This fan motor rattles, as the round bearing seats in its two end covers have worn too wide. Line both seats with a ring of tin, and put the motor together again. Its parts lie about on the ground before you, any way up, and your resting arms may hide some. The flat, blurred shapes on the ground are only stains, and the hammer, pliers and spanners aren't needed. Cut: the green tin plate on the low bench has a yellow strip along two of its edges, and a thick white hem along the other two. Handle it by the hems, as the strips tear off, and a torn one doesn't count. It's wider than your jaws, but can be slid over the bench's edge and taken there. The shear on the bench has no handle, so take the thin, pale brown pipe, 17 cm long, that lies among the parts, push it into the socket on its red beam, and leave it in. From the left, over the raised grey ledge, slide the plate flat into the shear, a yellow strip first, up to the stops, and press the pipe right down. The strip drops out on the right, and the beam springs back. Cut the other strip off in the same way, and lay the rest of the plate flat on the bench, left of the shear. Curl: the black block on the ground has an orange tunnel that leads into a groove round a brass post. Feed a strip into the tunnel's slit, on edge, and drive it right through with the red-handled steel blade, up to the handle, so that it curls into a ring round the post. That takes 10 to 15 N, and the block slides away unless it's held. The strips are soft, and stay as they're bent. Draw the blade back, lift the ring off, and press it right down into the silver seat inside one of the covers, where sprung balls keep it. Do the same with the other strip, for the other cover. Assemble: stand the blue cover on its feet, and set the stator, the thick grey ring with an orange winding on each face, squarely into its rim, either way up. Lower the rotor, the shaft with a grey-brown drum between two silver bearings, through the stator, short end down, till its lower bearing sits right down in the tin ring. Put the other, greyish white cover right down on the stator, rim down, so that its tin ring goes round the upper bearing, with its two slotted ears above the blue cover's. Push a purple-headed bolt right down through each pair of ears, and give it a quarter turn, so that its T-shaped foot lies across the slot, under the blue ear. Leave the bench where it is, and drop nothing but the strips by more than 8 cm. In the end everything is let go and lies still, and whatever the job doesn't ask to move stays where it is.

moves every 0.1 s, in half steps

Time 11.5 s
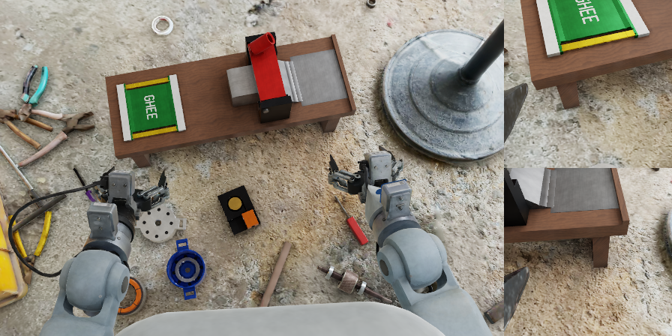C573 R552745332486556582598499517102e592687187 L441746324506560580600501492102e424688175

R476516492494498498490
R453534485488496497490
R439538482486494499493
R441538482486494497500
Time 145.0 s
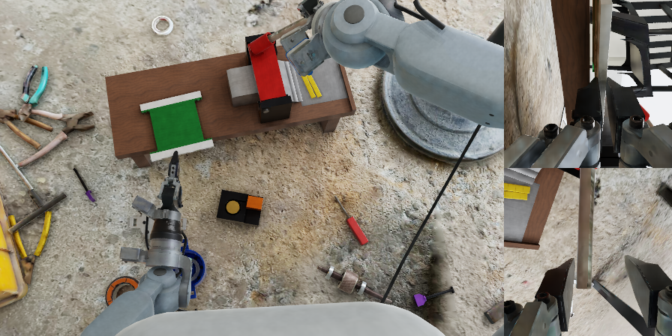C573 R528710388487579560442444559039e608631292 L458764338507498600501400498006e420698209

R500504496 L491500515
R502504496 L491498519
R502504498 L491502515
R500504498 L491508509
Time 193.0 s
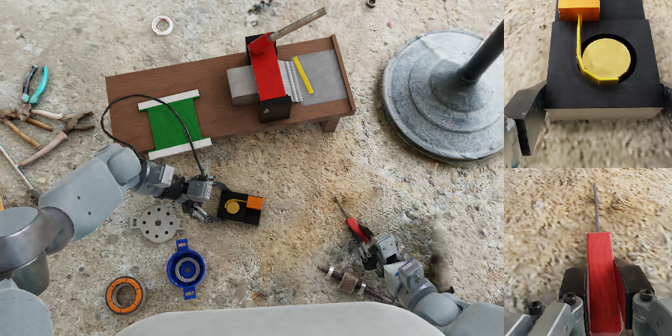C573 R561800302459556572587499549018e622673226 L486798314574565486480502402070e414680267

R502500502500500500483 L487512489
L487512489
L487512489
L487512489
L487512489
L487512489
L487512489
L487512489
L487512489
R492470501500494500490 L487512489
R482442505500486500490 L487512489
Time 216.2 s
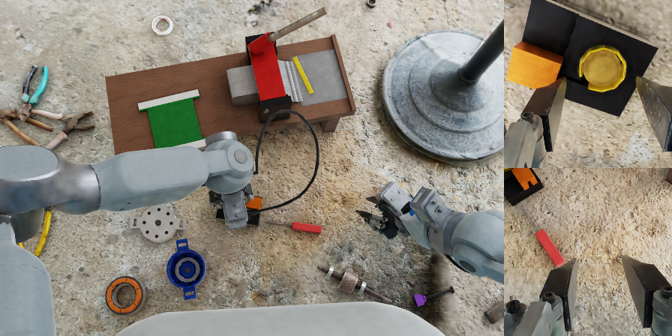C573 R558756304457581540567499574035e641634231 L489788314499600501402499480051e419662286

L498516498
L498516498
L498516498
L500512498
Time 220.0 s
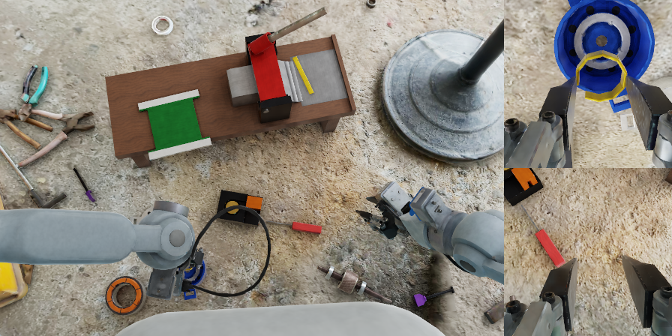C573 R558756304457581540567499574035e641634231 L465776279499600501402498519036e390649272

L493508485498502500490
L495508488498504500490
L493508487
L493508489e493506487
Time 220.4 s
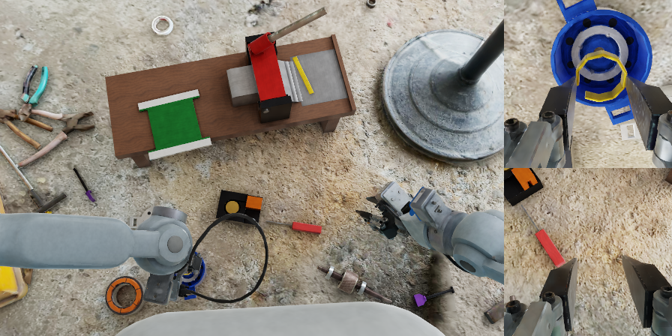C573 R558756304457581540567499574035e641634231 L463778276499600500402499522036e389650272

L496504494
hold
L503496510
L503496508
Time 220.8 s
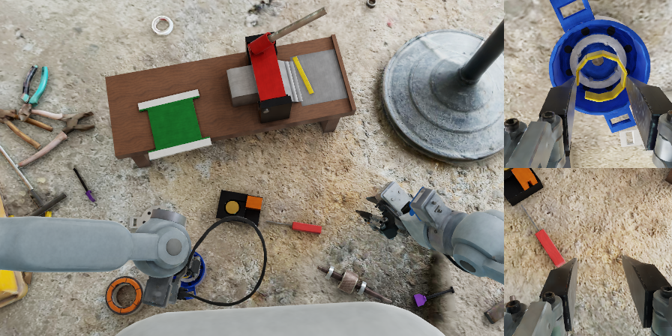C573 R558756304457581540567499574035e641634231 L463778275498600500402499522036e389651271

L502498506
L502498504
L502498504
L502498504
L502498504
L502498504
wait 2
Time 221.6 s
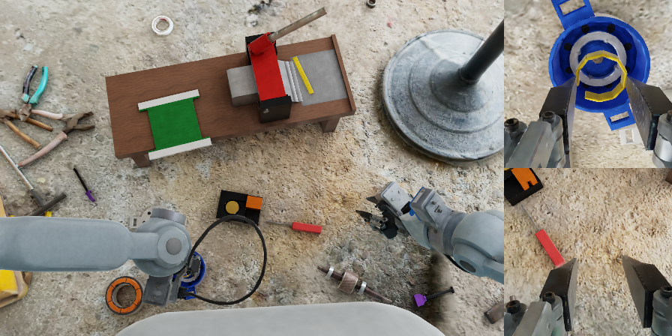C573 R558756304457581540567499574035e641634231 L463778276499600500402499521036e389651271

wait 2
L500514502500496500490
L500526504500492500490
L500530502500492500490
L502518500
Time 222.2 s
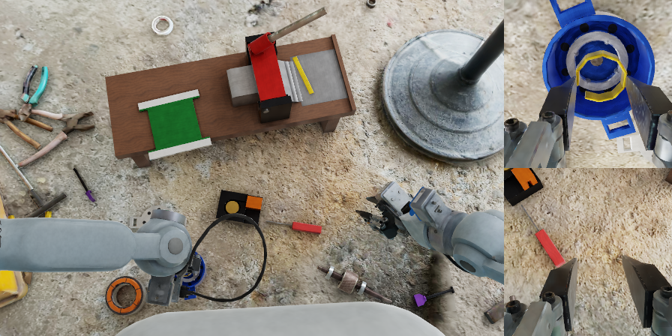C573 R558756304457581540567499574035e641634231 L463782276498600500402498517036e390653270

L502514500
L504514502
L502516502
L500516500
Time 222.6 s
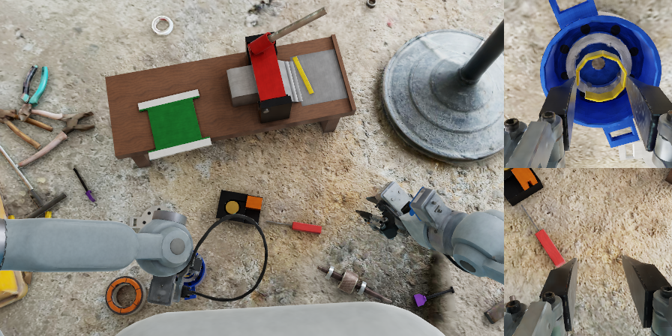C573 R558756304457581540567499574035e641634231 L463785276499600500401499517036e391654271

L500516500
L500516498
L500512498
L500506498
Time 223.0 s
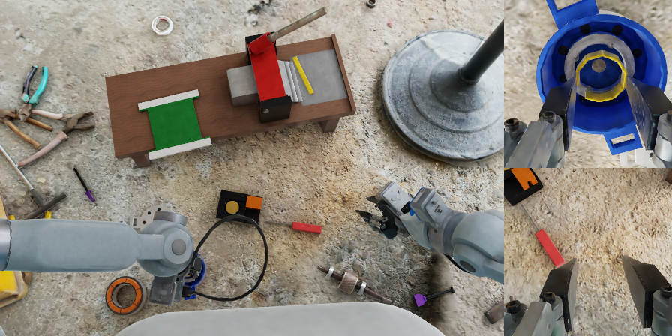C573 R558756304457581540567499574035e641634231 L463787277499600500401499517036e392656271

hold
hold
hold
hold
hold
L498502496
L498502496
L498500496
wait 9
L498500500
L498502498
hold
hold
hold
hold
hold
L500504500
L500508500
L500512500
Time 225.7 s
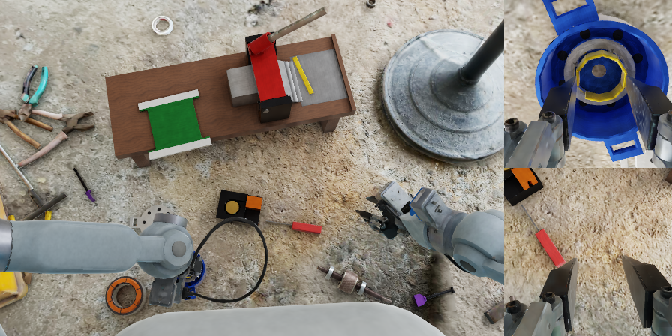C573 R558756304457581540567499574035e641634231 L463788276499600500401499517036e392656270

L500508502
L500504502
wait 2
L500504500500500500507
L500506500
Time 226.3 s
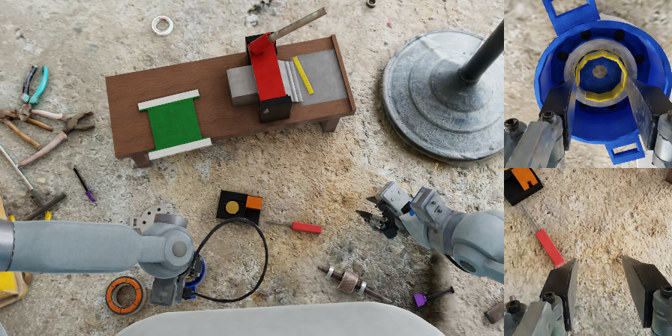C573 R558756304457581540567499574035e641634231 L463789276499600500401499517036e393657271

L500508500
L500508500
L500506502
hold
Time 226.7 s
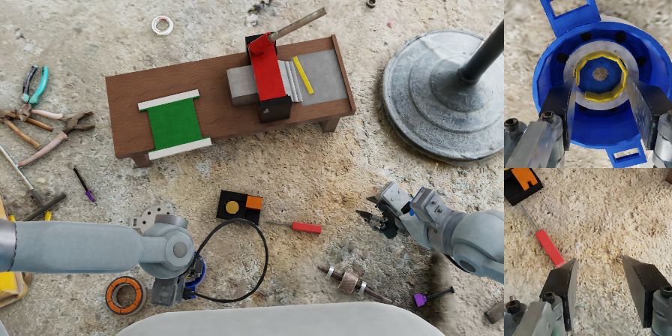C573 R558756304457581540567499574035e641634231 L463790276499600500401499517036e393657271

hold
hold
L500502500
L500504500
L500504502
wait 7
R490500529502506502484 L500502500500500500514
R482502559504510504484 L500500500500500500510
R479500571506512504488 L500498500500500500506
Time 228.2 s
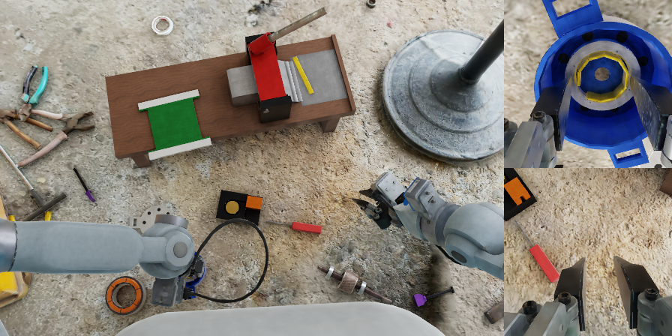C573 R555756311457580543570500571021e639639233 L463790276499600500401499517044e393657271

R483500571506512502500
R479500571506512502500
R479498569506512502500
R479498569506512504500 L498482502
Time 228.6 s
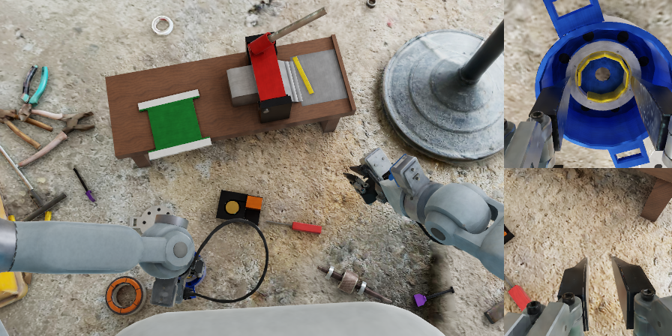C573 R551756325459577549576499565019e636649236 L463789276499600500401499517044e393657271

R479500571506512504500 L498466502
R481502569506512502500 L504460502
R481500569506512502500 L508458503
R481500571506512502500 L508456505
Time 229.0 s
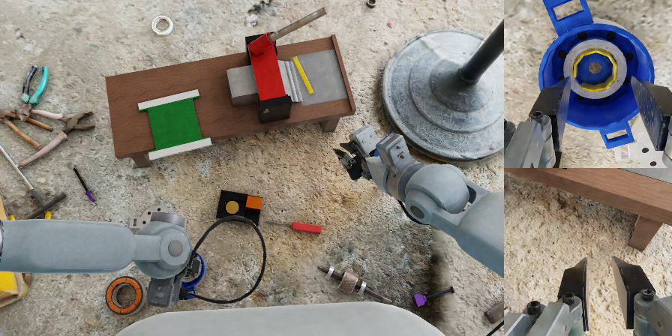C573 R546757338462574555581498558019e630658241 L462782275498600500401498517045e390653270

R481500569506512502500 L508456507
R481500569506512504500 L509472509
R481500569506514504500 L510488507
R483500567506514502500 L508496507
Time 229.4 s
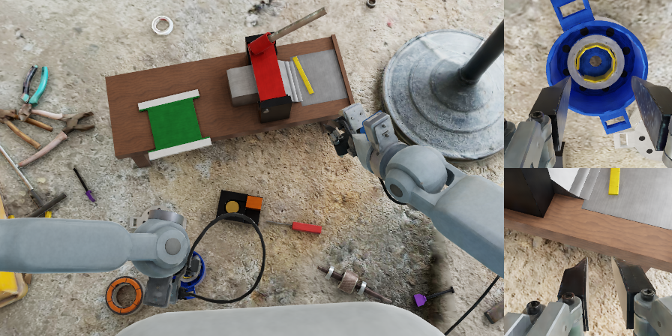C573 R542757352466571562586498550019e623667246 L462778275498600500401498517045e389651270

R479500567504512502500 L506496506
R481502569504512504500 L506496506
R483500565506510504500 L506496506
R493500542504508502500 L506496506
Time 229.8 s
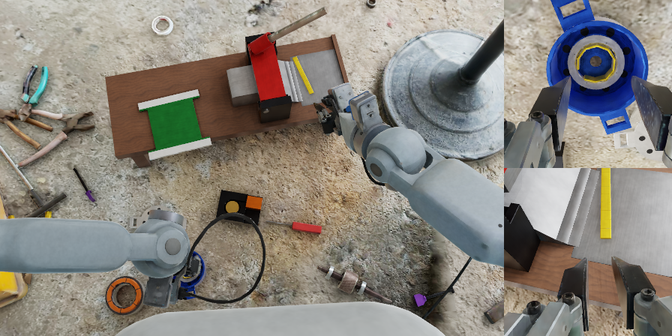C573 R537757364468568566590499544019e616673251 L462778275498600500401498517045e389651270

R494500534502506500500 L506496506
R492500533502506500500 L504498506
R492498533502506502500 L502498504
R494500526
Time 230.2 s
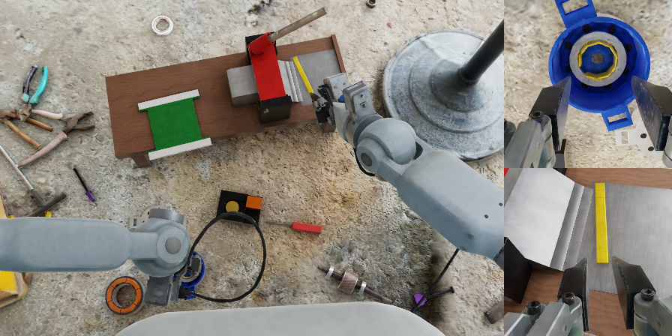C573 R535757370470567568591499540019e612676254 L463778276499600500401499517045e389651270

R496500522502504500500
R495500518
R495500516502504500500
R497498518
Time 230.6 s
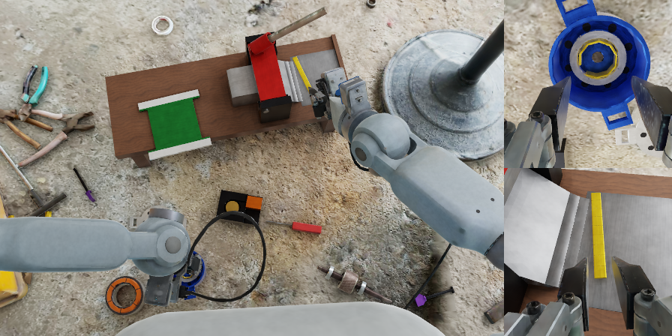C573 R534758373472566569592499538019e610677256 L463778276499600500401499517045e388651270

R495500516502502502500e495496516
R497498516e497494514
R502502506
hold
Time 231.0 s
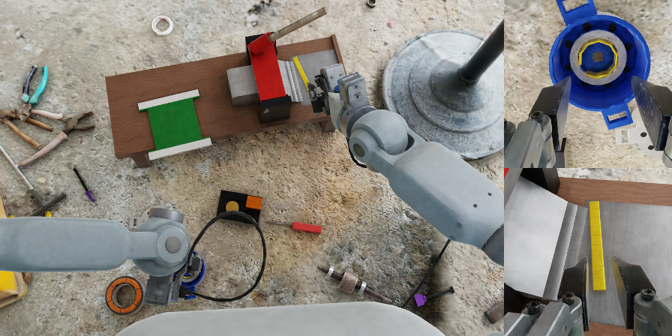C573 R534757376472566570593500537019e609677258 L463778276499600500401499517045e388651270

hold
hold
R498514500
R498524502
R498528500
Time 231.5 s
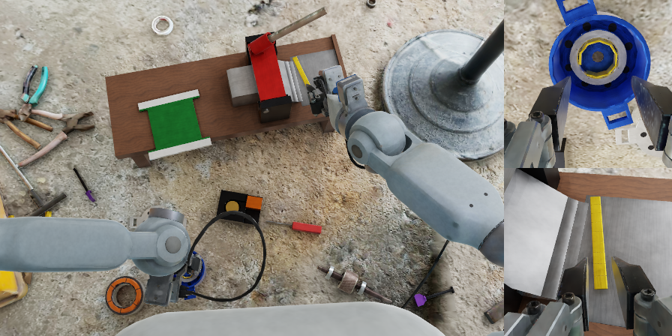C573 R534760376472566570593500538019e608678258 L463778276499600500401499517045e388651270

R500524500
R500520500
R500512498
R500510498
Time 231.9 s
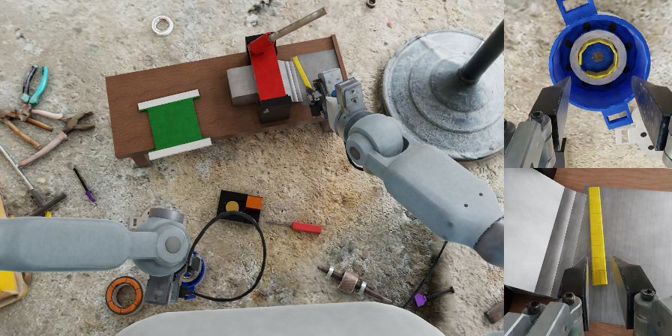C573 R534763376472566570593499537019e606679259 L463778276499600500401499517045e388651270

R500514498
R500518496
R500516496
R500508496
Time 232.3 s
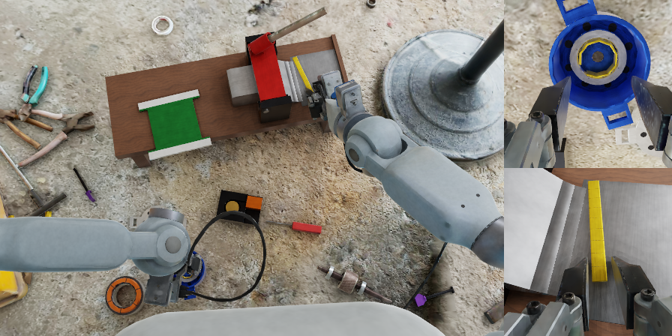C573 R534765376472565570593499537019e606679259 L463778276499600500401499517045e388651270

R500506496
R500506496
R500506496
R500504496500500500481
R500504496500500500481
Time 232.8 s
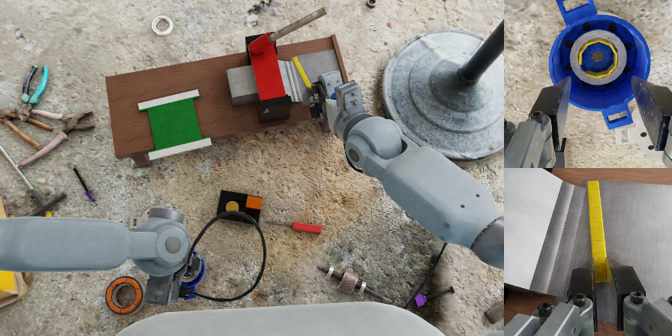C573 R534765376472565571593499537010e606679259 L463778276499600500401499517045e388651270

R498504496498500500490
R500504496498500500491
R500504496498500500491
R500504496
R500504496
R500504496
R500504496
R500504496
R500504498
R500504498
R500504498
R500474498498498500491 L510492507499492492476
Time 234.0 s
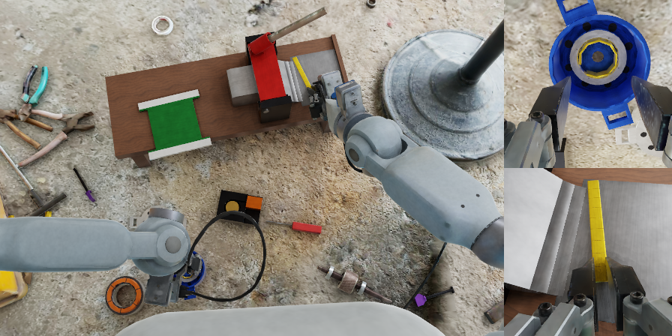C573 R534765375472566569593500538009e606679259 L463778276500600500401500516041e388650269

R498444498496496502491 L519484513497484484476
R498418506500494504491 L520478522497482482483
R495406512499488508491 L520478522497484482495
R495412508493484512491 L520476522497484482500
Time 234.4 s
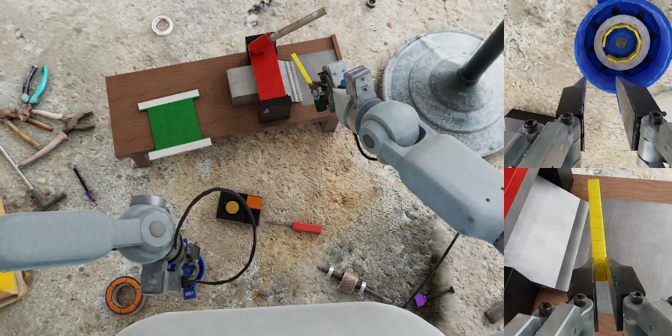C573 R533753373465569563590506544009e612673259 L467773280513599498401513503022e383647265

R501414512493484512491 L521478518497484484500
R498418496491480511491 L524476522495480480500
R498424476489478513491e543436515 L530472524496478476500
R501448486493486510491e531446514 L513482521497484486500
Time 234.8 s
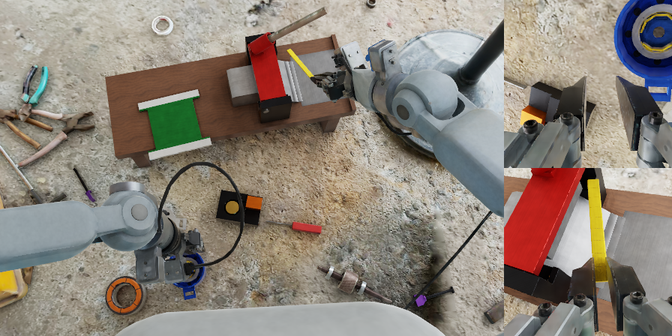C573 R533739370450570551582518555009e620663261 L473768284528596497404528489022e379645261

R500472472496486506491 L511486515497486486500
R490484443491482509491 L519482515497484482500
R496488444491484509491 L515484517497484484500
R494490443491484509491 L517482517495484484500
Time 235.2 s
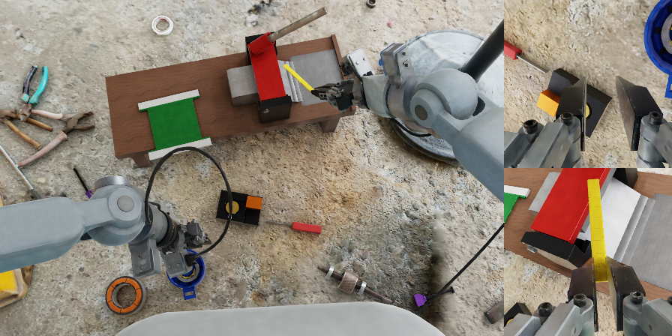C573 R532737359440570539573528562009e625657259 L476764287540592499411539478022e377644258

R495492435489482509491e525462494 L517482517495484484500
R495496431489482509491e522460496 L517482519497484484500
R495494435491482509491 L517482515497482482500
R493494433491482509491 L517482515495482482500
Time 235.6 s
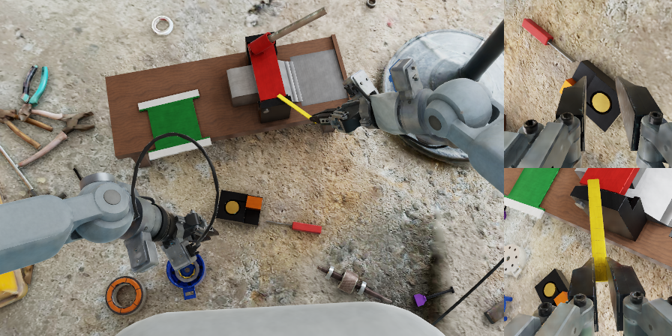C573 R531737344431568524562539568009e628651258 L481759291552585502420550466022e375643254

R495494435491484509491 L515484517495482484500
R493494435491484509491 L517482519497484484500
R493496431489482511491 L517482517495484484500
R493496431489482511491 L517484517495482484500
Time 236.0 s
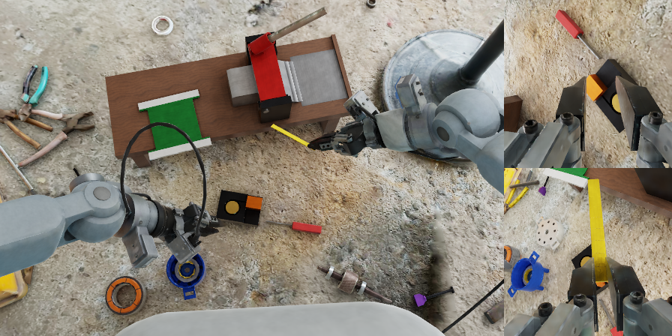C573 R529736329424564508549549572009e630649256 L485755295562578506432558455022e374643252

R497498434491482509491e508482501 L517484519497482482500e495512480
R497498434491482509491e506484500 L517484517497482482500e495512480
R497498436489482509491 L517482515495482484500
R496512440487480511491 L521480520493480479500
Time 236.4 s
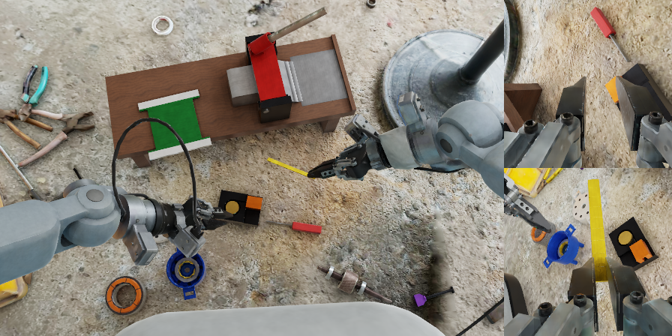C573 R528736313419558492535560572009e631648256 L489750299572569513448565445022e373645249

R496528444487478513491 L522476524496478476500
R498524468493486508491 L511488513497486486500
R501542492493488508491 L511490509497488488500
R500558500491484511491 L517482517495484484500
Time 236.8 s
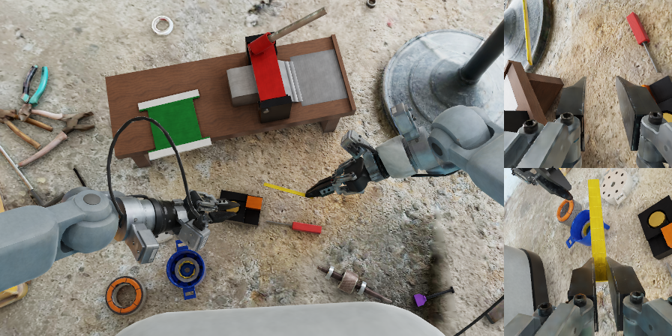C573 R527743306417550476520568571009e626653261 L492746303578559521464569438022e373647247

R504572504489484507491 L517484515495484484500
R507542511496494502491 L525486518495482482500
R505514514 L529488520494478477500
R501498508 L531500516497486486500
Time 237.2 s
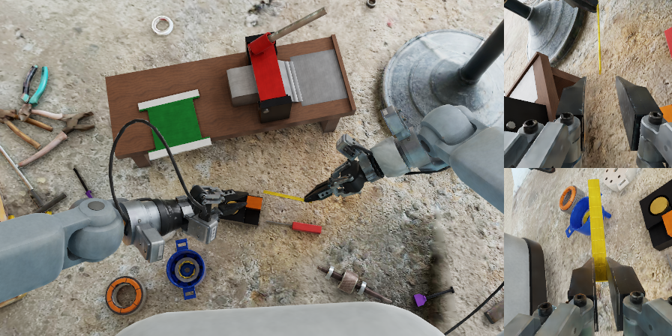C573 R528751306417547470516571569009e619659266 L498742307582548530483571432022e375650247

R500496506 L525512510
R500496506 L523510510
R500496506 L517510509
R500496506 L514512505
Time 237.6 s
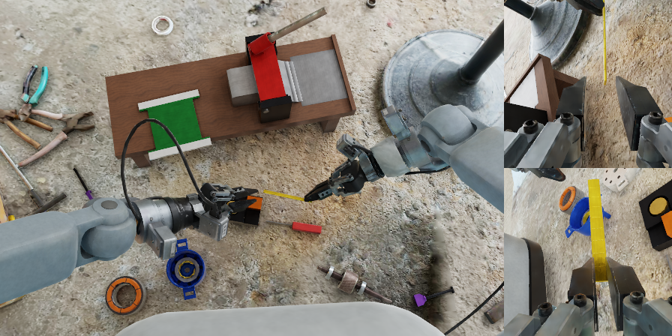C573 R528751306417547471516571569009e619659267 L502743309583547531484571432022e377654249

R500496504 L512512505
Re499492510 L512510503
Re497492512 L512510503
L512512503
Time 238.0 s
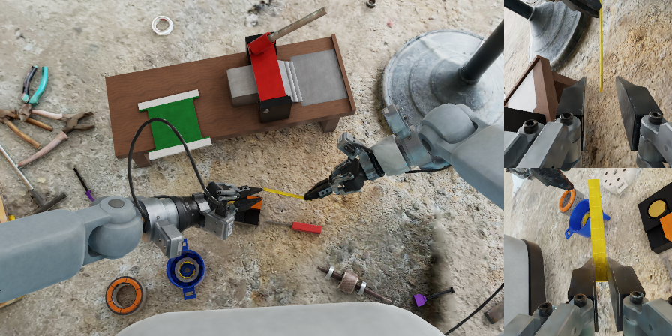C573 R528750307417547471516570569009e619658267 L504745310583548531484571432022e379655250

L508508503
L502504500
hold
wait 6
L512508505500502502500
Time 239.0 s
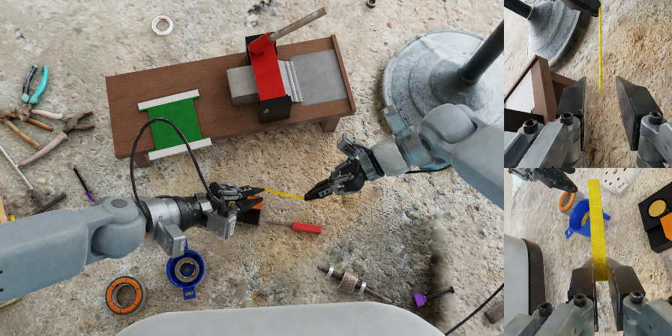C573 R528750307417547471516570570009e619657267 L505746310582548530484571432022e380656251

L522514508
L521510510
L515510509502502502500
L510506507
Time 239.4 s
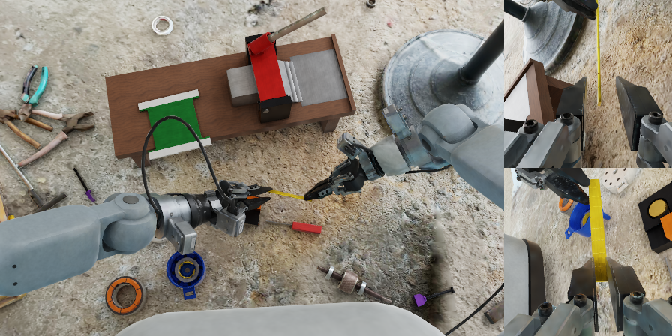C573 R528750307417547471516570570009e619657267 L509748311582549529482571432022e383659254

L510504507
L510506507
L512506505
L510506505
